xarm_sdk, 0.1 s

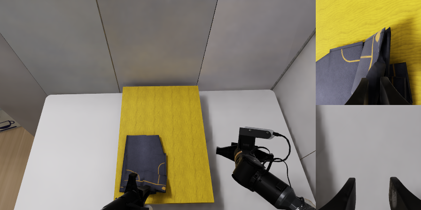R 257 -278 226, 56 -31 -77, -24 -95 21, 29. L 140 48 154, 51 -57 -65, -78 3 -63, 11. Camera -12 15 941, 53 -1 -85, -2 -100 0
right.set_servo_cartesian([257.1, -277.6, 225.6, 165.0, -37.6, -5.1])
right.set_gripper_position(248)
left.set_servo_cartesian([139.9, 48.0, 154.2, -135.8, -25.3, -114.6])
left.set_gripper_position(91)

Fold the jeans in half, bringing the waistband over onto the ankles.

right.set_servo_cartesian([257.1, -277.6, 225.6, 165.1, -37.6, -5.1])
right.set_gripper_position(254)
left.set_servo_cartesian([142.7, 53.3, 140.6, -136.3, -23.3, -113.3])
left.set_gripper_position(0)
